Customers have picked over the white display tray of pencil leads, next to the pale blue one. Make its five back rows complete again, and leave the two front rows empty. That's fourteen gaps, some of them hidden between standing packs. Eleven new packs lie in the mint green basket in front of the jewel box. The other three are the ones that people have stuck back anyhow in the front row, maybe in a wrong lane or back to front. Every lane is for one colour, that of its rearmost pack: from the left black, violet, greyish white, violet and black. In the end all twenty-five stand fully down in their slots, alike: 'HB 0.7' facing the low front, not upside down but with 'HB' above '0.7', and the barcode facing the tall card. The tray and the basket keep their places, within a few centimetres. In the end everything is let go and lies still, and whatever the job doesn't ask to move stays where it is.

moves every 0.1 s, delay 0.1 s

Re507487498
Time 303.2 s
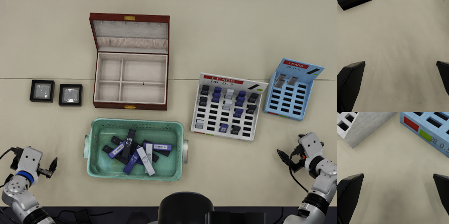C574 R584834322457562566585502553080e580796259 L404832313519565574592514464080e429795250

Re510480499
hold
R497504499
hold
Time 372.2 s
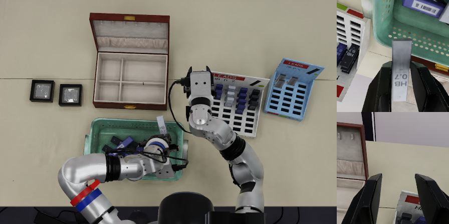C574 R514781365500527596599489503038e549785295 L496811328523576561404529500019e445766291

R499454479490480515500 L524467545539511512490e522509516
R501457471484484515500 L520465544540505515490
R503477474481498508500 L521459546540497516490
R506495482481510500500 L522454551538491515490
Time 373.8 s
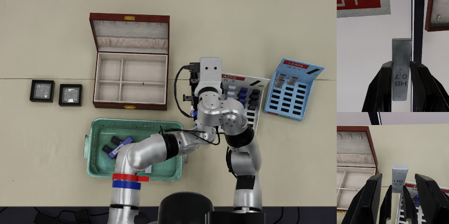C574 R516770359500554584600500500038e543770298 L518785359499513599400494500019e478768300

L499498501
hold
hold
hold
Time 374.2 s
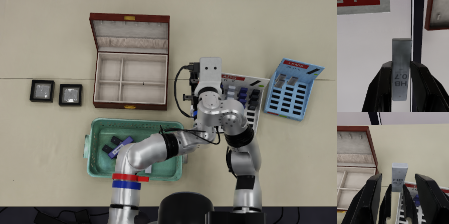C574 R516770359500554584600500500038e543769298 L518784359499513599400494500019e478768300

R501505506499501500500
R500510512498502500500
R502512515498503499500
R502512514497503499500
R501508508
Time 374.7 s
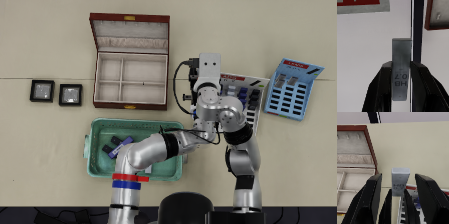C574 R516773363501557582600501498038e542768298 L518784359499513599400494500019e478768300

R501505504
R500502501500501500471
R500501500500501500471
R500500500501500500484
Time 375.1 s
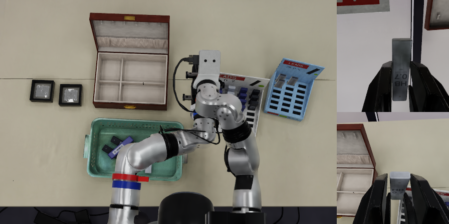C574 R516774364502557582600501497020e542767298 L518784359499513599400494499019e478768300

R499501500500500500490
R499501500500500500490
R500501500500500500490
hold
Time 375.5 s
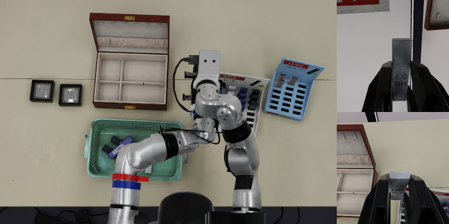C574 R516774364503557582600500497019e542768298 L518784359499513599400494499019e478768300

L500500500500500500540
L500500499500500500540
L500500499500500500540
L501500499500500500520
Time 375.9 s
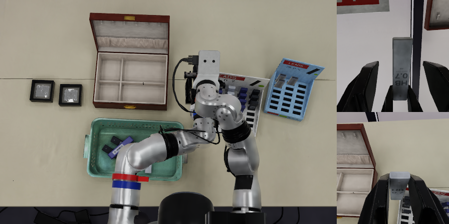C574 R516774364502557582600500497019e542768298 L517784359499513599400494499063e478768300

L501500500500500500507
hold
hold
hold
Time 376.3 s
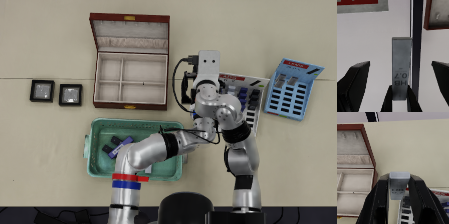C574 R516774364502557582600501497019e542768298 L518784359498513599400494499069e477768300

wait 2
L499500487499499499500
L498500474499498498500
R501499506501498501490 L485509471493491490500
R501498512501497502490 L471517477489484483500
R506494507503492504490 L461524480484477478500
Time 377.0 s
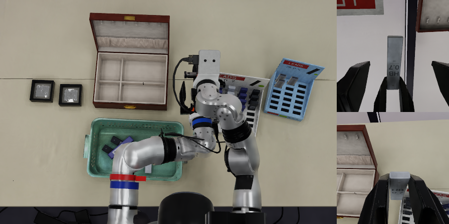C574 R516774366499557582600502499019e543768298 L512786352490520597401502489069e475766300

R508490498504488506490 L459527479481475476500
R509484489506482508490 L459528476479475475500
R503480484507478511490 L458531473477474475500
R509488479512484509490 L463530468475475476500
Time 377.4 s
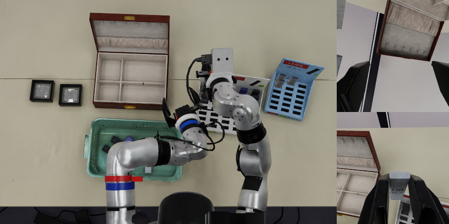C574 R522770364482550585598510515019e552771296 L498793345472547583413523457069e470762299

R514497475517492506490 L469526465475476476500
R516509475517503501490 L474523464475478475500
R518512477515513497490 L478520464475480474500
R517521481507516495490 L482519466475482473500
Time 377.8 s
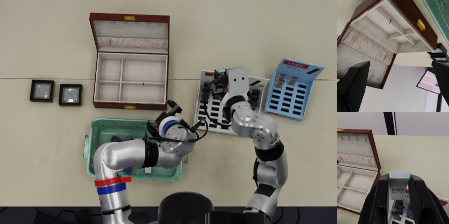C574 R529776356484537591599507515019e561783291 L486800335469577556437528427069e461760298

R516527484501517495490 L486518468476484472500
R515529487497516496490e494526491 L490515472477486470500e464509485
R514531489496514496490 L493512476478488468500e464508481
R514527491496512496490 L496512477479490468500
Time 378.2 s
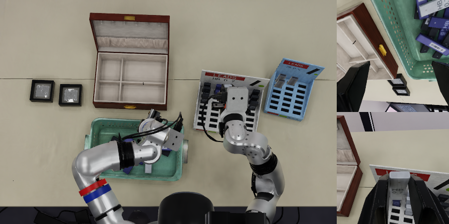C574 R533788351503540592600501497020e561794287 L479806326491596525464520409069e448764293

R516523493496512495490 L497512478479490468500
R510520493497510496490 L498508482483492471500
R507518494497508497490 L499505486486492474500
R504511497498505499490 L501502489489495479500
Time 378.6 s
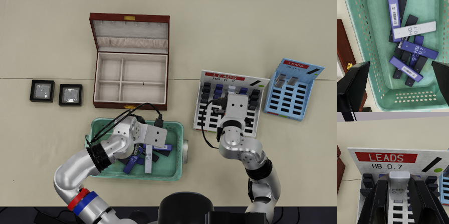C574 R538795348517543589599495484020e560798284 L475811320522598503483507402069e438768286

R502505499 L501502491491496483500e490500487
R500503499 L501500494495498489500e494497492
R500503499 L501502495496499495500
R499503500 L502502496498500498500
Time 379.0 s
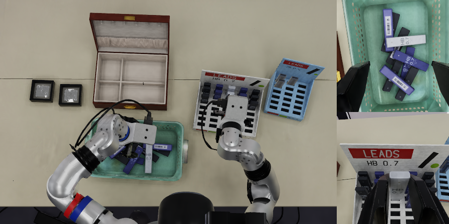C574 R539796348519543588598495482020e560799284 L475812318536593497487502401069e435769283

R499503500 L500502497
R499503500 L500502497
R500502500 L500502497
L500502497
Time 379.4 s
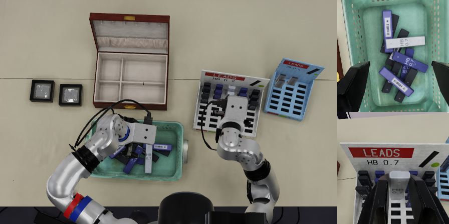C574 R538796348518544588598495482020e560799284 L475812318536593497488501401069e435769283

L500501498
hold
hold
hold
R500511500 L501503498501507501464
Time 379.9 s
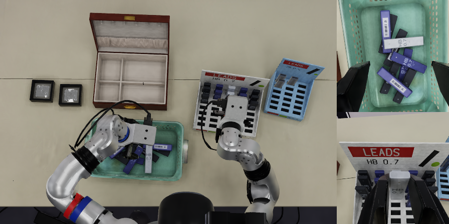C574 R539796348519544588598495482020e560800283 L475812317536593496488501401069e435769283

R501523501 L502505496503513503464
R501532502501501499490 L503510494505523506478
R500532504 L504514492507529507500
R501527504 L504516491508534508500
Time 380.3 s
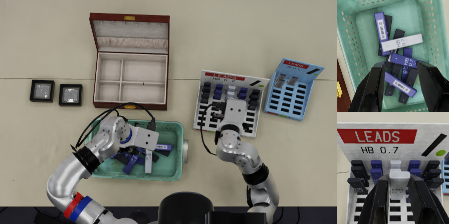C574 R539808348519545587598495481020e560804279 L476814316532595493466505406034e435770283

R502522503 L504517491509536509500
R500511502 L505517490509538510500
R500504502 L504518490509538510500
L504518490509539509500
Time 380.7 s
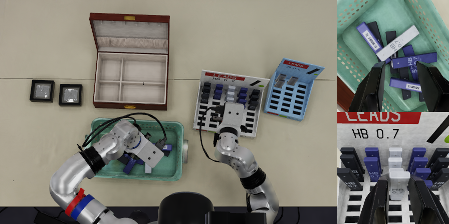C574 R539813349520544588598494480020e560806276 L478820313519598493429509431034e437771285

L503518490509538509500e506499507
L504517490509538509500e507498508
L504517489508537510500
L504516490507533508500
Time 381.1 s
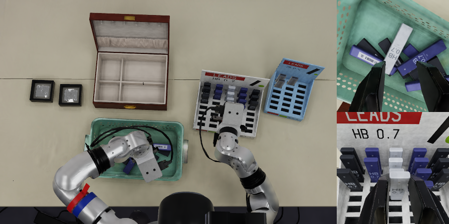C574 R539813349520544588598494480020e560806276 L480825310508600497405507470034e439772287

L503513493507529507500
L502510495505523506500
L502509495504519505500
L500506497502511503500
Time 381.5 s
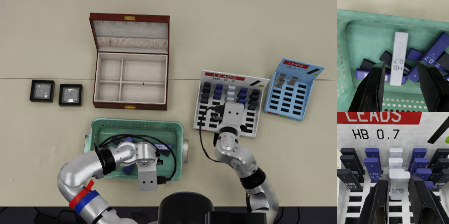C574 R539813349520544588598494480020e560806276 L482828308502600503400502499034e441773289

L500503498501505502500
L500502498
L500502498
L500501498
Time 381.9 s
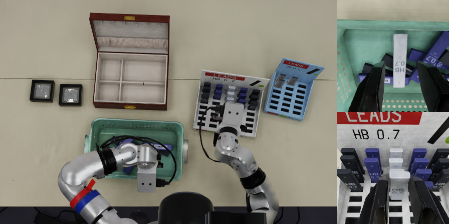C574 R539813349520544588598495481020e560806276 L482829307501600504400501503034e441773289

L500501498
hold
hold
hold
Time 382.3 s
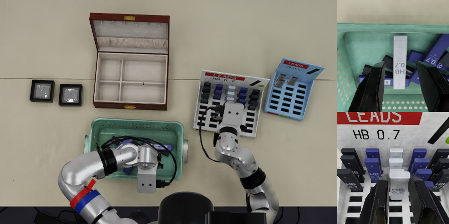C574 R539813349520544588598495481020e560806276 L482829307501600504400500504034e441773289

hold
L500503501
R500501499 L500506501501501499500
L499508501
R500502500 L499509501
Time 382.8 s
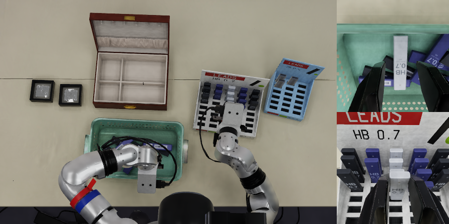C574 R539813349520544588598495481020e560806276 L482830307501600505400501505034e441774289

R499502500 L498509501
R499502500 L499507500
R500503499 L499507500500500499500
R500504499 L499508500
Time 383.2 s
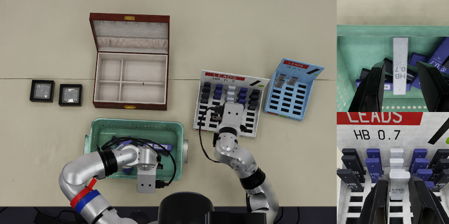C574 R539813349520543588598495481020e560807276 L482833308501600505400501504034e441775289

R500505500 L499510500
R500504500 L499510500
R500504500 L499508500
R500505500 L499507500
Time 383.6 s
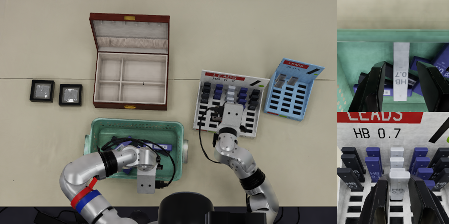C574 R539814349520543588598495481020e560807276 L482836308502600505400502505034e441776289

R500507500 L499508499500499499500
R501507500 L499509499
R501508500 L499507499
R500509500 L499506500
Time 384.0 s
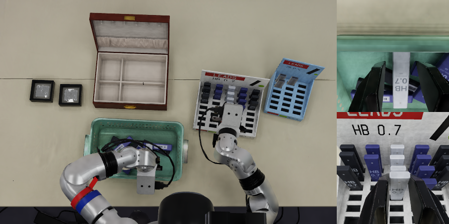C574 R539816349519543588598495481020e560807275 L482838308503600506400502504034e441778289

R500509500 L500505499
R500509500 L500504499
R501509501499500500490 L500503499
R501510501 L499503499
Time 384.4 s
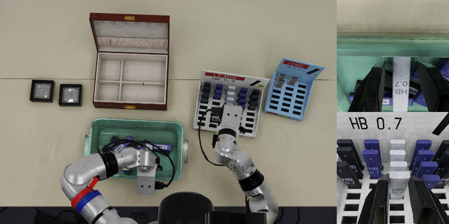C574 R539818349520543588598495481020e560808275 L482839308503600506400502504034e441778289

R500509500498500500490 L499503499
R500506500 L499503499
R500503500 L500502499
R500503500 L500502499
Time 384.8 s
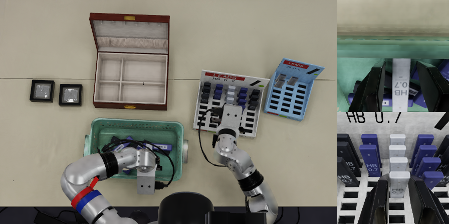C574 R539820350520544588598494481020e560808274 L482839308503600506400502504034e441778289

R499502500 L500501499
hold
hold
hold
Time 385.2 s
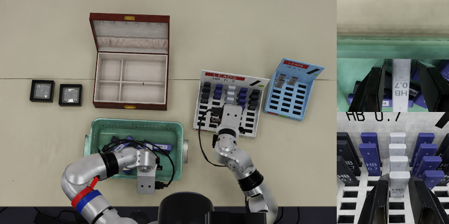C574 R539820350520545587598494481020e560808274 L482840308503600506400502504034e442779289

hold
R500500500500500500514
R500500500500500500509
hold
R500500500
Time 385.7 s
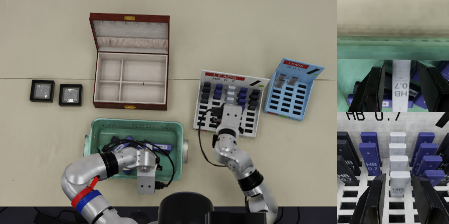C574 R539820350520545587598494481029e560808274 L482840308503600506400502504034e441779289

hold
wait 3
L500503500
L500506500
L500506500
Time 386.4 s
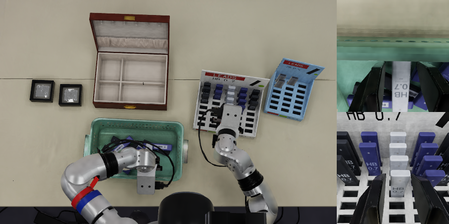C574 R539820350520545587598494481029e560808274 L482840308503600505400503504034e442779289

L500504500
L500500500
hold
L500499500
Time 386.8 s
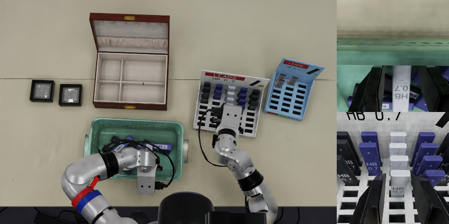C574 R539820350520545587598494481029e560808274 L482840308503600506400503505034e442779289

hold
L500500500500500500474
L500500500500500500474
L500500500500500500487
L500500500500500500490
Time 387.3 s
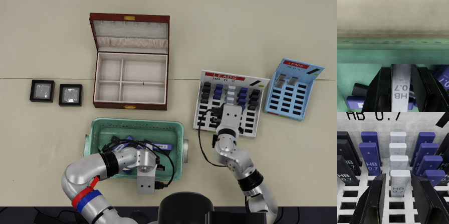C574 R539820350520545587598494481029e560808274 L482840308503600506400502505019e442779289

L500500500500500500490
L500500500500500500490
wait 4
R499491496 L500488500
R499481492 L500477500
R495466495503499500500 L504460504503500500490
R494456500507500500500 L508449509506500500490
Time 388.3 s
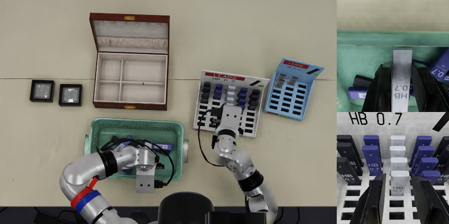C574 R538815348520543588598494481029e559807276 L481833309502600508400502504019e442775289

R492448506511500499510 L518449528519500500490
R489445510512500499510 L527454544529499500490
R486445515508496504506 L532456557537498501490
R484448517503492508500 L531455563540497501490
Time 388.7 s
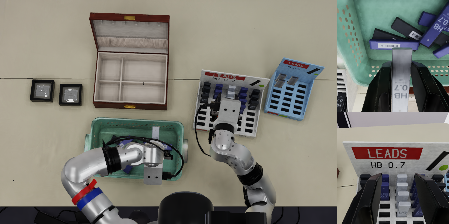C574 R534794352519529594598496481038e557800284 L490817320502594535400500506019e446770292

R480454515494489511500 L530454565541496501490
R474457511488487511500 L529452566541496501490
R468465501484489505500 L527452565541496501490e536491513
R465474492482492498500 L525452564541495501490e538493511
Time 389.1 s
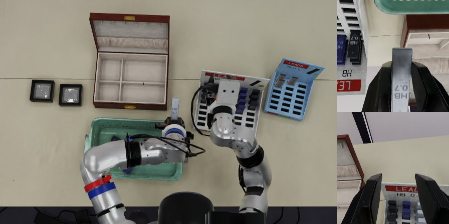C574 R525775357504537593600506494038e551787294 L503802340501567574400498504019e458768298

R466482489483494494500 L522456557537496501490
R471487491485495493500 L520460551533496501490
R481500502489496495500 L513464542527497501490
R490509512493498497500 L510468534523497500490
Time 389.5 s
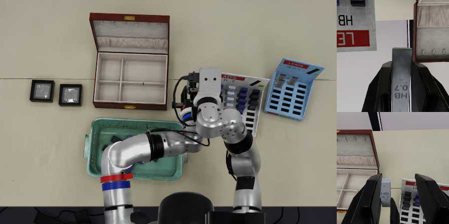C574 R514768354500551586600499500038e544774298 L513792356500536593400497501019e470768300

R497510511496500499500 L503477521515498500490
R500503506 L501484511508498500490
L498489505504499500490
R499498500 L499491503503499500490
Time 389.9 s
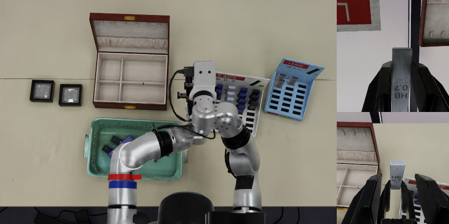C574 R513771357501554584600499500038e543771298 L514788361498526597400497499019e474769300

R499497500 L500492502
R499497499 L500492502
R499498500 L500494501
L501496500
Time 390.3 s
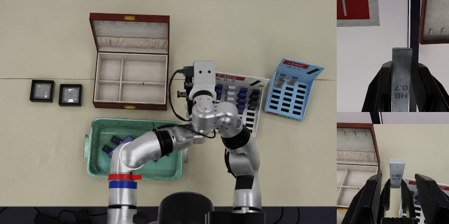C574 R513771357501554584600499500038e543771298 L514787361498525597400497498019e474768300

L501497500
hold
hold
hold
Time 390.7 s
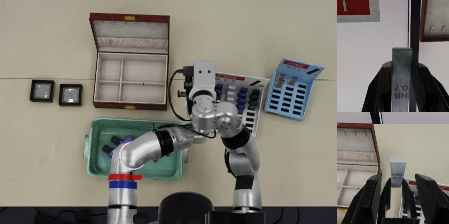C574 R513771357500554584600499500038e542770298 L514786361498524597400497499019e475768300

hold
R500504508
R500508516
R502509519
R502509519
R502505512
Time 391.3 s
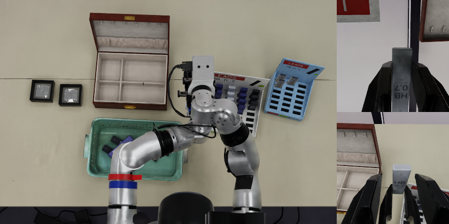C574 R512773362499554584600499502038e542769298 L514786361498524597400497498019e475768300

R503502506
R500501501500501500471
R500500501500500500471
R500499501500500500484
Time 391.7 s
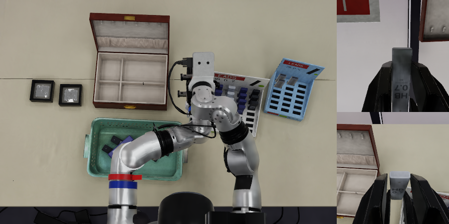C574 R513774364500555584600499501019e541768298 L514786361498524597400497498019e475768300

R501499501500500500490
R501500500500501500491
R501500500501501500491
hold
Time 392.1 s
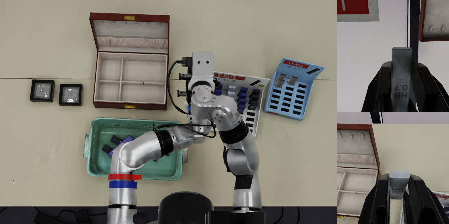C574 R513774364500555584600499501019e541768298 L514786361498524597400497498019e475768300

hold
hold
hold
L500501500500500500540
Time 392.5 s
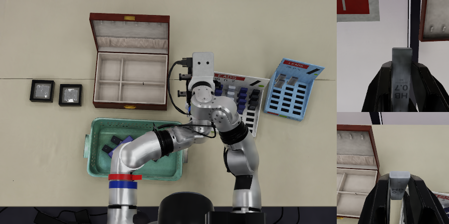C574 R513774364500554584600498501019e541768298 L514786361498524597400497498019e475768300

L500501500500500500540
L499501500500500500540
L499501500500500500520
L499501500500500500507
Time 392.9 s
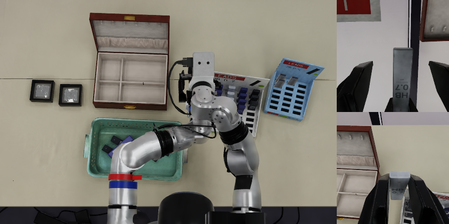C574 R513774364500554584600499500019e541768298 L515786361498524597400497499069e474768300

L498500501
L498500501
L498501501
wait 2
L498498488500499499500
L497496475499498498500
R501500505500498501490 L487504475497491489500
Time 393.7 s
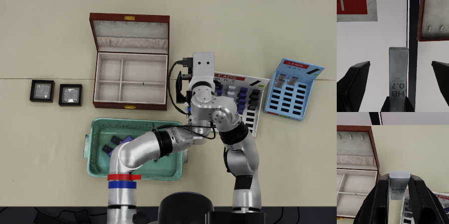C574 R513774364500554584600499500019e542768298 L512786358496524597400497496069e473769300

R501500511501496502490 L477510481495485480500
R507495505503492504490 L466515485493479473500
R512489497504489506490 L463517484492478471500
R511482487506482509490 L466518476489478471500
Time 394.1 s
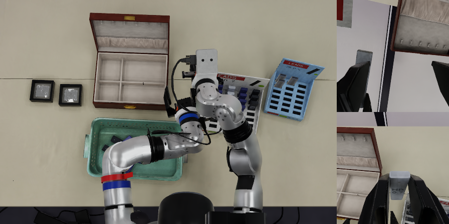C574 R516773366492552585600503507019e546769298 L500792353480536591407521471069e467769300

R507479482507478512490 L470518469487478471500
R515489475512486509490 L473524457480479473500
R520499470516495506490 L474531448474480474500
R521510470515506501490 L478529445471482475500
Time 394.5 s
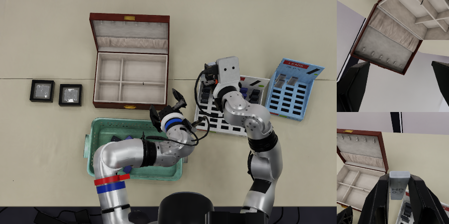C574 R523774358474542587597510524019e558777294 L489796341474560576428541443069e461764298

R522513474513514498490 L483527446471484475500
R520521479506517496490e500538486 L488521455472486474500
R520527482500518495490e495532488 L491518462473488473500
R519528486497517495490 L494514473474490471500
